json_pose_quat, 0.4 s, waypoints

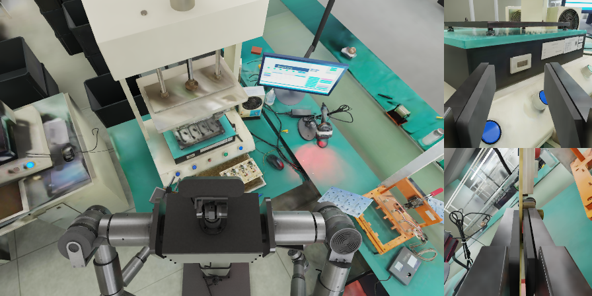R 169 -581 158, 66 -75 0, -51 -45 -73, 2. L 342 203 118, 93 -36 7, -36 -93 0, 26. Camera -172 -17 1401, 48 -2 -88, -1 -100 1
{"right": {"position": [0.169, -0.581, 0.158], "rotation": [0.012, 0.474, -0.526, 0.706], "gripper": 0.002}, "left": {"position": [0.342, 0.203, 0.118], "rotation": [0.134, 0.671, -0.126, 0.718], "gripper": 0.026}}

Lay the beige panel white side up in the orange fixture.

{"right": {"position": [0.100, -0.631, 0.148], "rotation": [-0.055, 0.306, -0.685, 0.659], "gripper": 0.000}}
